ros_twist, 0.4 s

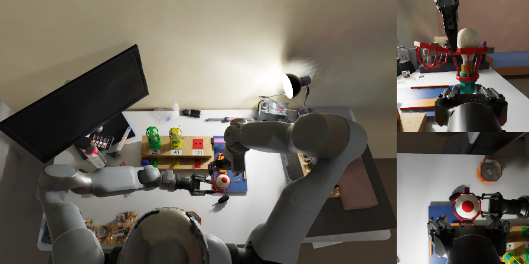R 339 -166 179, -12 14 -98, 3 99 13, 93. L 315 -155 93, -9 -97 -22, -100 10 -1, 34. Camera -20 -39 1305, 44 -3 -90, -2 -100 2

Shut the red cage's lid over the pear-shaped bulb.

right_twist: {linear: {x: 0.103, y: -0.006, z: 0.017}, angular: {x: 0.00, y: 0.40, z: 0.06}}
right_gripper: {position: 0.087}
left_twist: {linear: {x: 0.000, y: 0.000, z: 0.000}, angular: {x: 0.00, y: 0.00, z: 0.00}}
left_gripper: {position: 0.000}
